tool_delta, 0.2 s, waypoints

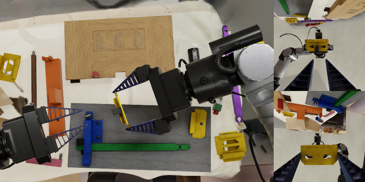R -15 557 11, -88 38 -29, 33 6 -94, 88. L -106 530 -9, 91 28 31, -32 -4 95, 31. Camera 749, 3 100 10, 100 -3 0

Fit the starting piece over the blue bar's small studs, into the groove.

R490501505501492507459 L494494508501492496501
